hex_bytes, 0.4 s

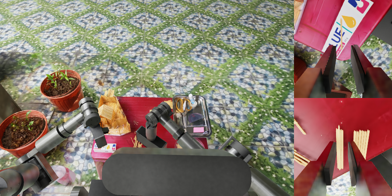R 16 966 457, 1 100 1, 79 0 -62, 13. L -238 893 480, -1 100 0, 46 1 -89, 16. Camera 987, 0 76 65, 100 0 0

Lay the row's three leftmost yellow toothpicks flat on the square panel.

7FB7ED824800800800D84800800800800800800CE6
